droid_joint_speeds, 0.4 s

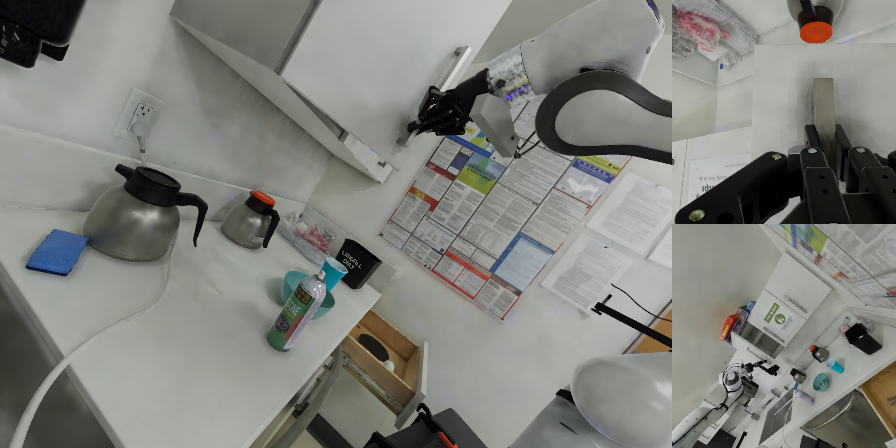R joints -4 -38 27 -131 -19 140 44, 493 190 562, 79 -16 -59, 19 98 -1, 13. Camera 73 659 381, 70 -70 -15, -54 -65 53

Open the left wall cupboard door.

[-0.11, -0.15, 0.31, 0.16, 0.03, -0.49, 0.38, 1.00]
